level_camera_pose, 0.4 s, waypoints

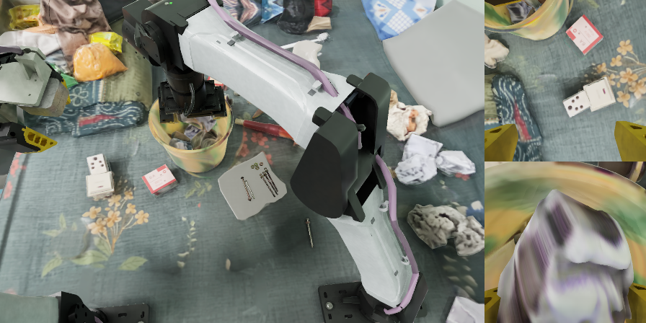R -76 430 324, -2 98 21, 99 -1 16, 71. L -277 332 234, 39 91 12, -6 15 -99, 69. Camera 552, 5 89 45, 100 -6 0
R481607331498598521599499516071 L431583309539591512494515401069

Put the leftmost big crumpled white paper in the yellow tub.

R480611331497598522598499517050 L431583309539591512494515401070
